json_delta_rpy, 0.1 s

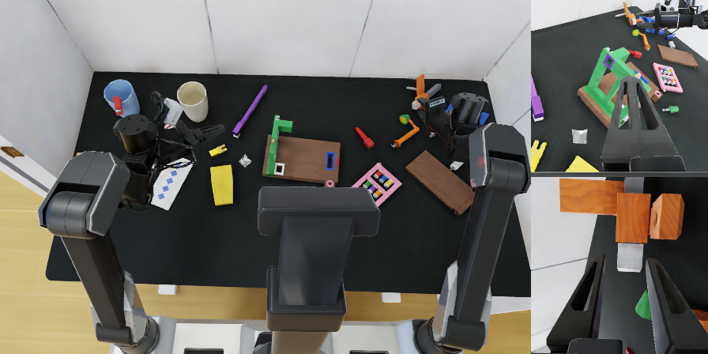R 578 -379 46, 82 22 -53, -47 -26 -84, 35. L 399 155 223, 50 -85 -16, -75 -52 40, 0. Camera -30 40 968, 39 1 -92, 1 -100 -1

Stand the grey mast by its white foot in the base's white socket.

{"right": {"position": {"x": 1.5, "y": 0.4, "z": -1.4}, "grip": 0.38}}
